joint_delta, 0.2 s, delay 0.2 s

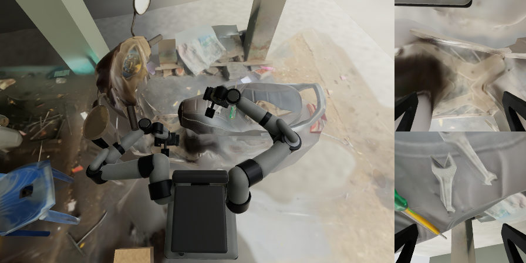R joints -70 49 -47 -118 -30 -13 -93, 482 -87 92, 43 -15 -89, 40 92 3, 89. L joints -16 82 -15 -141 -20 -48 -86, 305 192 -105, -2 0 -100, -4 100 0, 89. Camera -177 -9 975, 47 3 -88, 2 -100 -2

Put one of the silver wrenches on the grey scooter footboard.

R472495456509486511494500
